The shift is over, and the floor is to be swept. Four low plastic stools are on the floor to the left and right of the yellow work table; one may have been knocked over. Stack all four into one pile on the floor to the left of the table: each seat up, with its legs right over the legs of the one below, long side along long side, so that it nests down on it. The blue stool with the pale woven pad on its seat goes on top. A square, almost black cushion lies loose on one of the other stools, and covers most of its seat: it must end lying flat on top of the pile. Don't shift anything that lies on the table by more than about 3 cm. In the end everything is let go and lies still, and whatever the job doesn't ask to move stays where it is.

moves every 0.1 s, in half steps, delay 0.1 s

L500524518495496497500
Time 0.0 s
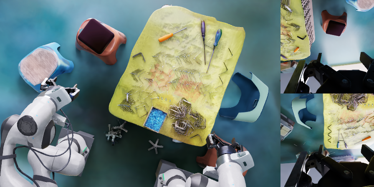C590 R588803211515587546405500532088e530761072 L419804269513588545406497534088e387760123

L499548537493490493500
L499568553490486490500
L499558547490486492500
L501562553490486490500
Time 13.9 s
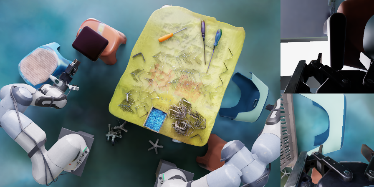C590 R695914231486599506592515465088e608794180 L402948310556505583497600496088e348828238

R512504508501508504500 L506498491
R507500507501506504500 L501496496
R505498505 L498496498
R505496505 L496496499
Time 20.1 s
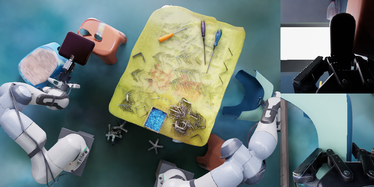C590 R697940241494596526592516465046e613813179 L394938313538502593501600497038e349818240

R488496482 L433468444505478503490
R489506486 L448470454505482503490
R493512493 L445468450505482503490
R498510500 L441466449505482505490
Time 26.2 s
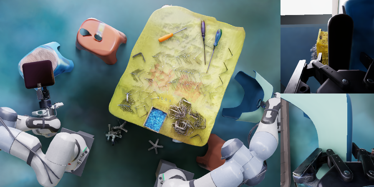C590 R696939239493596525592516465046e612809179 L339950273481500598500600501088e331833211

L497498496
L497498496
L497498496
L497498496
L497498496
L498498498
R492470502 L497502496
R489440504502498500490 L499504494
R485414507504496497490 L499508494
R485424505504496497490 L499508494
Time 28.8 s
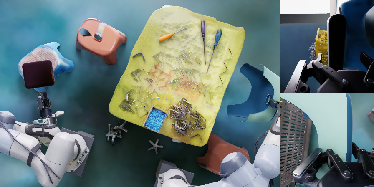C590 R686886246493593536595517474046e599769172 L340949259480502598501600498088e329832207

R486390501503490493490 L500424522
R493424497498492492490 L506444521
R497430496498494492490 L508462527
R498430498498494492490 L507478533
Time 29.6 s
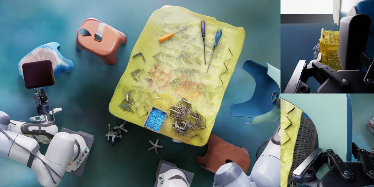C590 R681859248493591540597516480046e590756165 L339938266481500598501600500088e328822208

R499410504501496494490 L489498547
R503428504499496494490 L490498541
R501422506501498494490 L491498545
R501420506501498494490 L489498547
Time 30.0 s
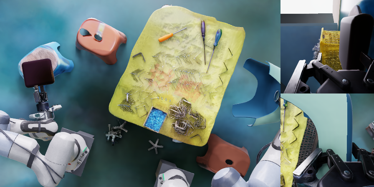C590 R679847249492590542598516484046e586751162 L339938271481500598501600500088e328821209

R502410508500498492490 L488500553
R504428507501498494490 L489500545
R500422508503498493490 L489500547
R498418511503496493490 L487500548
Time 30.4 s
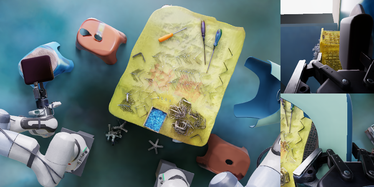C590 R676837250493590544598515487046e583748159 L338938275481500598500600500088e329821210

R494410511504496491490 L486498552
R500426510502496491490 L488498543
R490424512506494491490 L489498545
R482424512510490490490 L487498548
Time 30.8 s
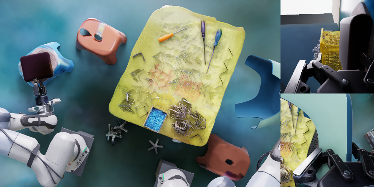C590 R673825251493588547599513490046e579745156 L337938280481500598499600500088e329820212

R476424511514488489490 L486498552
R478436511512488489490 L487498548
R487456509511492492490 L490496533
R498474511509496494490 L492494520
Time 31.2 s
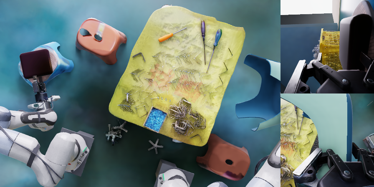C590 R668815251493587550599510496046e575742152 L336938286481500598499600500088e330820214

R507486513507498496490 L494482501
R513490516505498497490 L494472493
R516490517505500497490 L497464486
R518486519507500496490 L498460482
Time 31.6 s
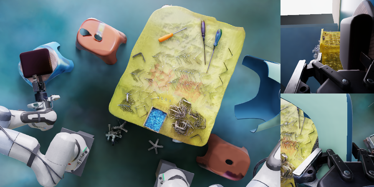C590 R667815250493586550599510497046e573741151 L336937285481500598499600499088e330819214

R518488519505500497490 L498460482
R519490514505500495490 L499460484
R519492512 L499462486
R516498509 L501462485
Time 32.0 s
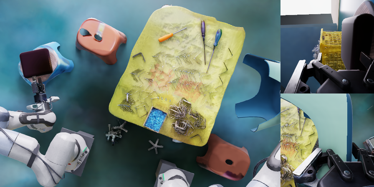C590 R668813252494585552600509498046e573741151 L337934283481502598499600498088e330815214

R511504506 L501462485
R509506504 L502464487
R507508505 L500468492
R505506503 L499472496506502499500
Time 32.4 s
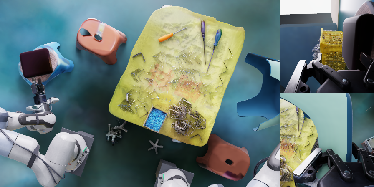C590 R669813252495585552600508497046e574741151 L337933281480503598500600497088e330813213

L500474498506502499500
L500476498506502499500
L500480498
R498496498 L499486496
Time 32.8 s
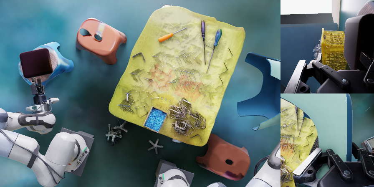C590 R669814253495585552600508497046e574742152 L337931281480501598500600499088e330812213

R498498498 L500494498
R498498498
R498498498
R498498498
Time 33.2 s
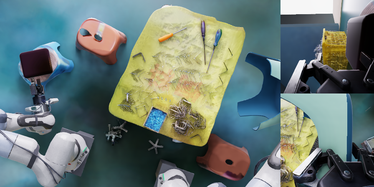C590 R670814253495585552600508497046e574742152 L337929281481501598500600500088e329811212

R498498498
R498498498
R498498498
R497498496
R498500498
R498498498
R498500498
R498500498
R498500498
R498500498
R498500498
R498500498
R498500498
R498500498
R498500498
R498500498
R498500498
R498500498
R473484499507494496490 L500472498
R451470502515486493490 L499442496
R433460503520480490490 L500414492
R416464501526476487490 L525402495498514500500
R406474499529474484490 L550400496498528500500
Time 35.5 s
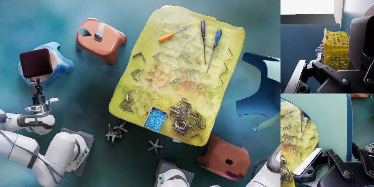C590 R664810254492581558600506505046e571740149 L337925281482499598500600501088e330808212

R417488494523480485490 L552418495496530501500
R417498493523480485490 L560432496494534501500
R413502495525478485490 L569438498492538502500
R426504497523480485490 L563446499492534502500
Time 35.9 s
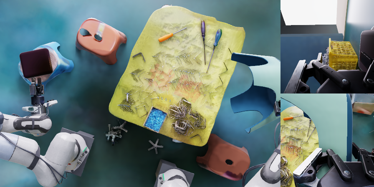C590 R652807255489572568598498518046e564737142 L345913281497497600500600503088e332797213

R422504496523480483490 L565444499492536502500
R418502496525478483490 L569440500492540502500
R428498496523480485490 L561446498492536502500
R422498496523480485490 L561442498493536504500
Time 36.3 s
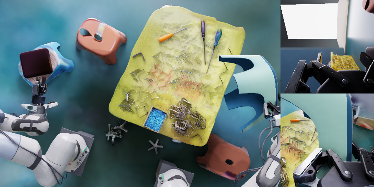C590 R641807255484563576595489530046e559735137 L356906282516497599501600503088e336790216

R420496496525478485490 L567440497493540504500
R428496496523482485490 L560446496493534504500
R421496494525480485490 L563444497493536504500
R415494493527476484490 L567442497493538506500
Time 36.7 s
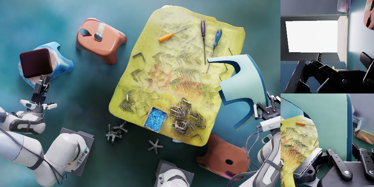C590 R630807256479554581590478538046e555735133 L366899283534496594502600503088e341782218

R423492493524478487490 L558448496493534506500
R417492493524476489490 L561446498493536506500
R413488493528474488490 L565442497493538506500
R423488493524478489490 L556450497493534506500
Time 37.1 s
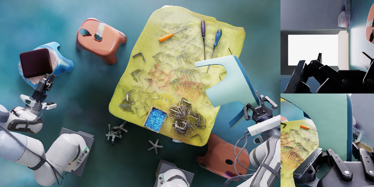C590 R619808256473546585583466545046e552734129 L376892284551496586503600503088e346775220

R421490492526476489490 L561446498493536507500
R415488493528476488490 L567444499493538507500
R423488493526478489490 L559450498495534507500
R419488494526476489490 L563446499495536507500
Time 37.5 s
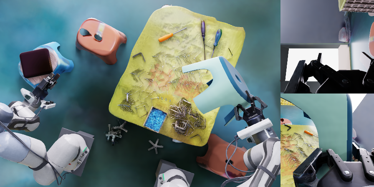C590 R608807256464536586574455550046e551734127 L386884284567496574503600502088e352769221

R415488493528474488490 L567444499495538507500
R425486493527478490490 L557452499495532507500
R421488494527478490490 L560450502496534509500
R417488493528476488490 L564448501496538509500
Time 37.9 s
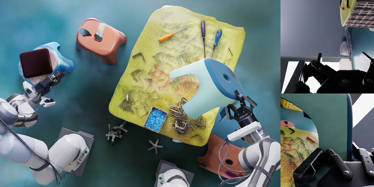C590 R595807256455527585564443552046e550734125 L397876284581496559504600502088e359763222

R425486493527478490490 L555454501496534509500
R421486494527476490490 L556450505498536511500
R417486493528474488490 L558448506498538511500
R427486494527478490490 L549454508500534508500
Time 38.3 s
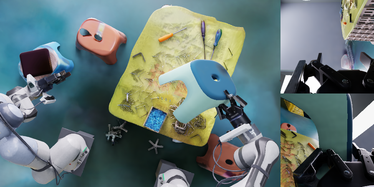C590 R585807256446520582554433551046e550734125 L407870284589496545504600500088e365759222

R423490495527478490490 L553450510500536508500
R420492496529476490490 L557446509499538506500
R428492496525478491490 L549450508501534506500
R424496497527476490490 L553446510501536506500
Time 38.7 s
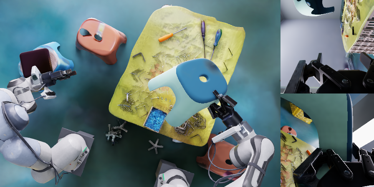C590 R573806256438513577543423547046e551734125 L416863284596498527503600499088e370755223

R422498500527474490490 L557442509501538506500
R431500502525476493490 L549448508501534506500
R429508504525476493490 L553446510501536506500
R425514505527474490490 L557442509503538505500
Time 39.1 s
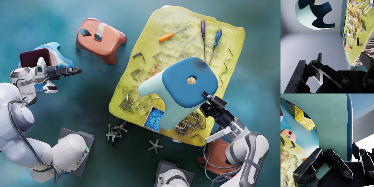C590 R561804254428506569531414540046e551734127 L427855284600498506502600499088e376753224

R436516505523476493490 L549448508503534505500
R431526502523474491490 L553446512503536505500
R427534501525474491490 L557444511503538505500
R437532501521476492490 L549448510503532504500
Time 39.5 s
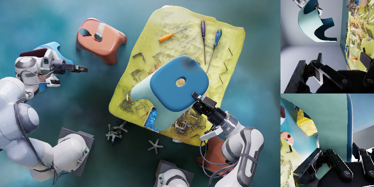C590 R550806253421502561521407530046e553734130 L437848284599498487502600499088e380753225

R434544495523474491490 L551448512503534505500
R431554492525472491490 L555446511503538505500
R439552490521472492490 L548450513503534504500
R438564486520472490490 L550450516503534504500
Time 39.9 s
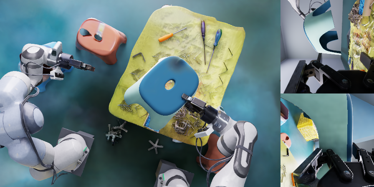C590 R540812252415499552513403519046e555735137 L446840284595499469501600499088e384753227

R439572482520470490490 L550454516503534504500
R443574479520468490490 L546458517502534502500
R458556484513474493490 L533472520502524500500
R467552486509476494490 L515486522502514500500
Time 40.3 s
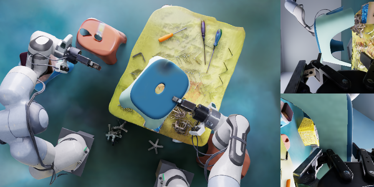C590 R533820250411499545507401510046e556736143 L454834284589500455500600500088e387753229

R472548485509478494490 L498496519500506500500
R474544483509480494490 L491500516
R474540483507480496490 L491498514
R476536484505482497490 L491498514
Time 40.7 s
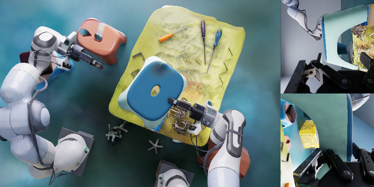C590 R530826248408500540502400505046e558737149 L456833285588500452500600499088e388754231

R478532484504482499490 L491496514
R481528486502484500490 L494496509
R483528485502484500490 L497498505
R483526485502484500490
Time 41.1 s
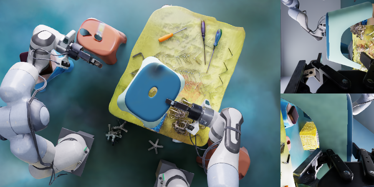C590 R527829247407500537501400501046e559738152 L454833286587500452500600500088e388755231

R483526485502484500490
R485522487500484500490
R489518488500486500490
R492512489498488500490
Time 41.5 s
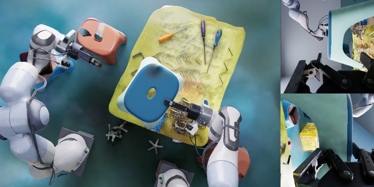C590 R526832247406501535499400499046e559739154 L454833286587500451500600500088e387755232

R492510489498488502490
R492510489498488502490
R492510489498488502490
R494510493498490502490
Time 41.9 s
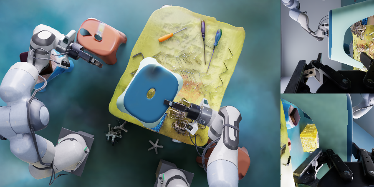C590 R525832246405500532499400499046e559739155 L454833287587500451500600500088e387755232

R497508496498494502490
R500504498
hold
R504496497
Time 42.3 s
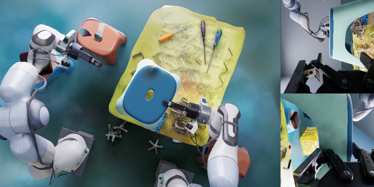C590 R525833245404500529500400500046e560740157 L454833287587500451500600500088e387755232

R504494497
R504494497
R502496498
R500496498
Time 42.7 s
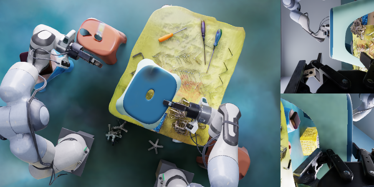C590 R525833246404500529501400500046e560740158 L454833287587500451500600500088e387755232

R500496498
R497496496
R500496498
R500496498
R500496498
R500496498
R500496498
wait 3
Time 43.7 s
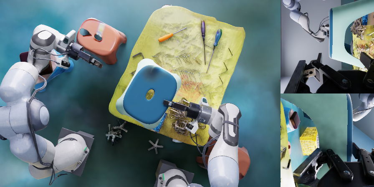C590 R525833246404499529500400500046e560740157 L454833286587500451500600499088e387755232

hold
R499502496
R499504496
hold
hold
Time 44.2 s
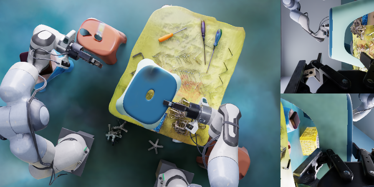C590 R525833245404499529501400500046e560740157 L454833286587500451500600499088e387755232

hold
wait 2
L525498485
L550498467
L563496459502500500500
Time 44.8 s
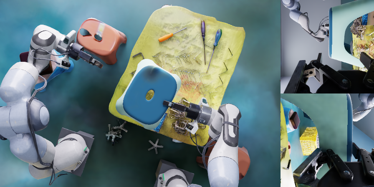C590 R525833245404499530501400500046e560740157 L455833286587500451500600499088e388755231

L576492452
L584488452505498497500
L579488457505496497500
L581488455505496497500
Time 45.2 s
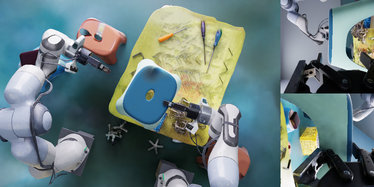C590 R525833245404500530500400500046e560740157 L467833277586501449499600499088e392752228

L581488455505496497500
L570488463505494497500
L572488463505494497500
L572488465505494497500
